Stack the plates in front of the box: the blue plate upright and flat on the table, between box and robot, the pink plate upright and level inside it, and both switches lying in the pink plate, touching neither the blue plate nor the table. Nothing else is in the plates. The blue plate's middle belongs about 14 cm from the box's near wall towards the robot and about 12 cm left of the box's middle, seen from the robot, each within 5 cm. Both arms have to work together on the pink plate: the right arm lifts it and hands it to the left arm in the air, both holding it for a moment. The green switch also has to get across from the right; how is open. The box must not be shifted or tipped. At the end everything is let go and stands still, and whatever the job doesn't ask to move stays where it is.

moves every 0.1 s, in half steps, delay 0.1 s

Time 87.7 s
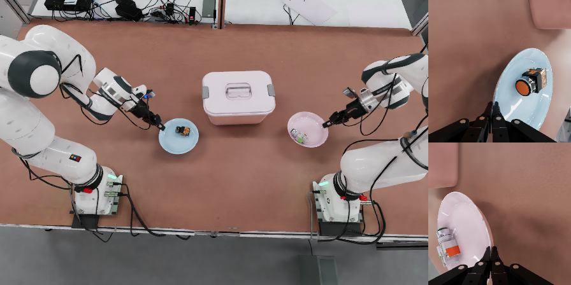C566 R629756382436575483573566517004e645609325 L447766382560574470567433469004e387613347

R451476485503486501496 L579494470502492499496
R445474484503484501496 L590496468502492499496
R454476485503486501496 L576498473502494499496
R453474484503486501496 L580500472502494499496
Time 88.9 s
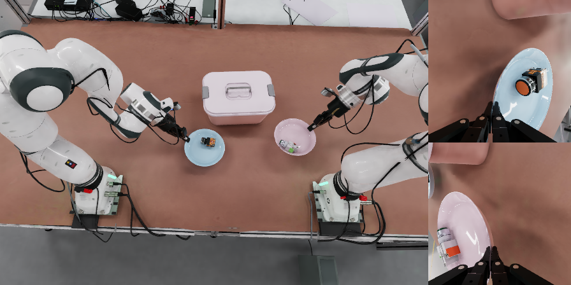C566 R610753375442575467566566535004e641609322 L476766367561575474569433472004e398615345

R414472476503486501496 L563544489
R405472478504490502496 L552550494
R400472478502494503496 L538548499
R402474480504496502496 L531542503
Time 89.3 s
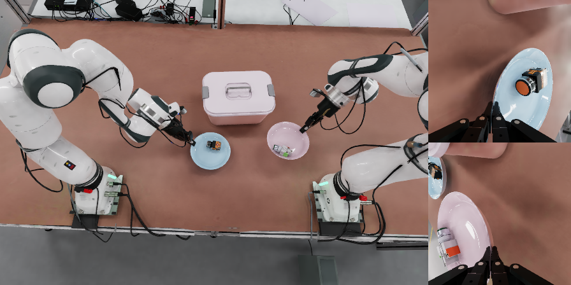C566 R598751372446575461563566541004e639609320 L481771365562574475569433473004e403618350

R404476480 L527530504
R404478483506504501496 L523520506
R405480485507508503496 L522514507
R406480486507512503496 L522510507
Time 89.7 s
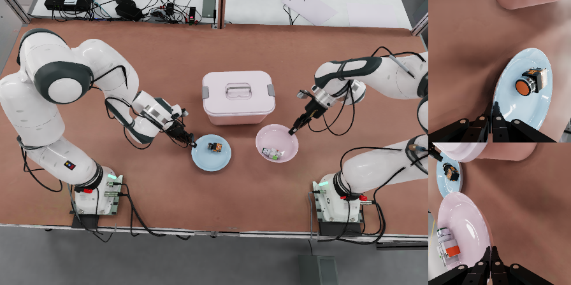C566 R585749369447574460561567542004e637608319 L482774365561574474569433473004e405620353

R408482485506514501496 L522508507
R408482485506516501496 L522510507
R408482485506516501496 L521508505501498497514
R408482485506518501496 L519508504501498497509
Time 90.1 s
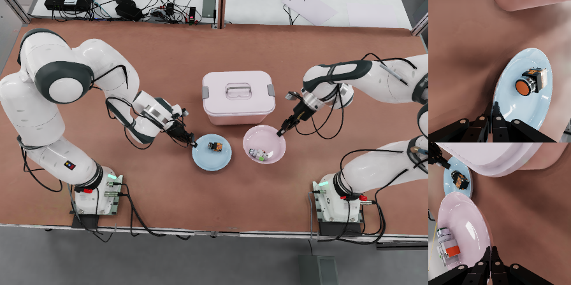C566 R571749366445574462563567539004e636608317 L483774366562574475569433473004e405621354

R408482485504518499496 L511504502500500500512
R409480487503518501496 L503498501
R406480489504518502496 L483486504500500500509
R400478495504518502496 L468474507500500500507
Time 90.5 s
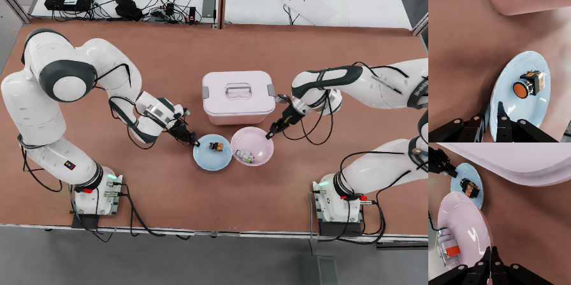C566 R559748363443575466566566535004e634608316 L485774366563573475569432474016e406622355

R398480499504516502496 L444456514501502502508
R395482502504516502496 L421438520
R417488506501512502496 L426438512
R422494507501512502496 L415430507498506501500
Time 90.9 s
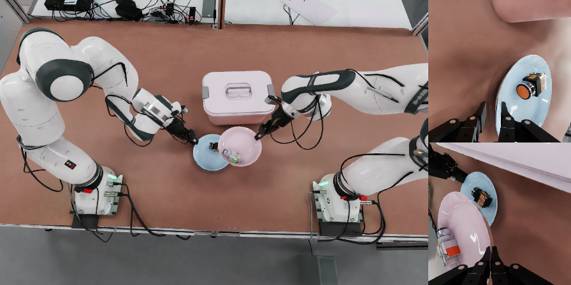C566 R546745361441575471568566533004e632609315 L480772371563574476569433473024e402619353

R425498510498512501496 L407426503497510502500
R419500512498512501496 L397424502497512502500
R435500511498510501496 L414438498497508502500
R430500511499510503496 L410438496498508504506
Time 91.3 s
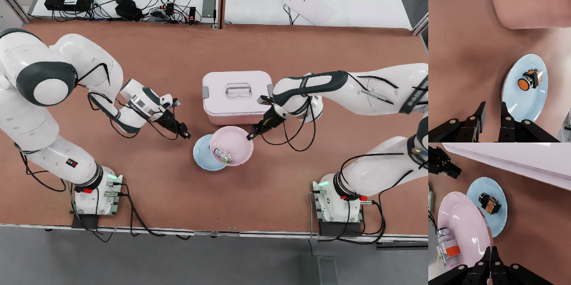C566 R538745361441576472569566531004e629609317 L471764375562574474567433469024e395615346

R427500511499512503496 L408438493498512504506
R419498512499512503496 L400434495497514507506
R426498509498512501496 L410440496498510504500
R423500511498512501496 L406440496499508506500
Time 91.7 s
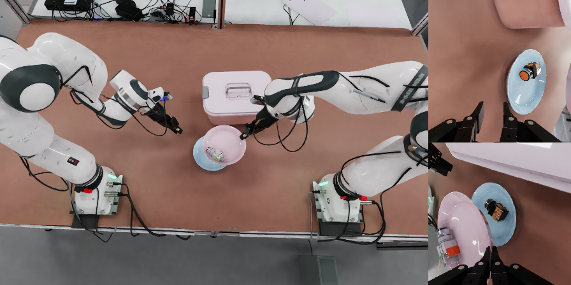C566 R532745362440575474569566530004e626610320 L463759377560574470565433465030e390612340

R420500511499512503496 L402440492497510507500
R414500512499512503496 L396436493497512507500
R425500510499510503496 L409444491497508507500
R421500512498510501496 L407444491497508507506
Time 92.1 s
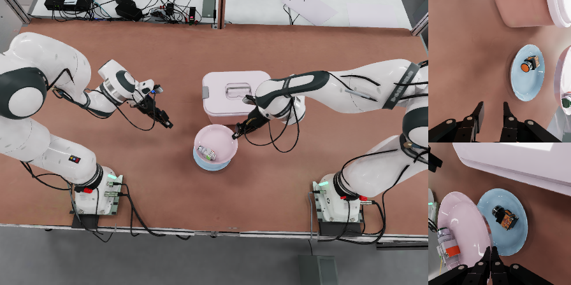C566 R522745362439575476570566528004e622611324 L451751381559574467563433461030e383610332

R416498516498512501496 L403446489498510508506
R409498516499512503496 L397442490497512509506
R420498514499510503496 L410450489497508509500
R415500514499510503496 L411448493498508508500
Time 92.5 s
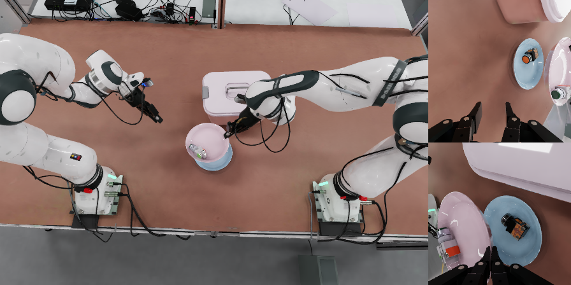C566 R514745363439576477571566526004e618612327 L442745383556575465561434457036e380609327

R411502515498512501496 L409446494498510508500
R403500518498512501496 L404442498497510509500
R391500518498512501496 L412448499497508509500
R384502518500510500496 L425456496498506508500
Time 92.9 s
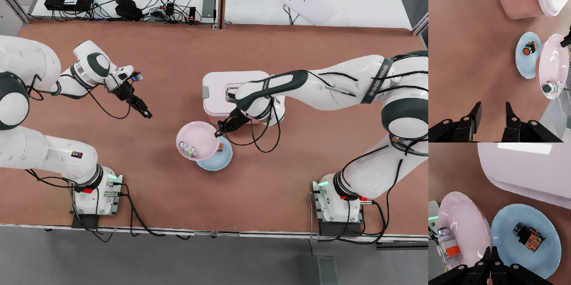C566 R502745365437575479572566523004e612615332 L430737386554575462559434453036e377608322

R397504519500510500496 L442468489498506508500
R396504518499510503496 L458480480497504509500
R393504520499510503496 L467486476497504509500
R413502518499508503496 L471490476497502509500
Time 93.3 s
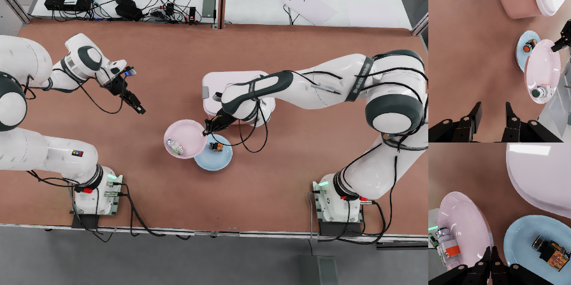C566 R489745367437575481572566521004e605619336 L426735388553575461559434452036e376608320

R410500518498510501496 L471490476497502509500
R415500517498510501496 L473490478497502509500
R426498516501508502496 L473490478497502509500
R431498516501508502496 L476492482497500507500
